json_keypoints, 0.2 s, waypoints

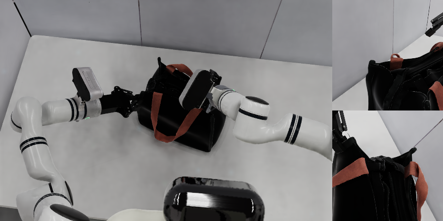R 482 17 204, 59 29 -75, 79 -39 47, 60. L 442 192 165, 48 -72 -50, -83 -56 0, 6. Camera -85 54 1224, 43 5 -90, 11 -99 0
{"right": {"points": [410.7, -18.5, 294.3, 450.3, 32.1, 185.4, 513.2, 0.9, 222.9]}, "left": {"points": [383.6, 278.1, 225.2, 430.5, 184.5, 165.1, 452.5, 199.2, 165.2]}}

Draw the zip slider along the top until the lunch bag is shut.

{"right": {"points": [410.2, -25.4, 294.1, 450.4, 24.4, 185.1, 513.0, -6.9, 222.9]}, "left": {"points": [383.7, 278.3, 225.2, 433.3, 186.5, 165.1, 449.9, 197.6, 165.2]}}
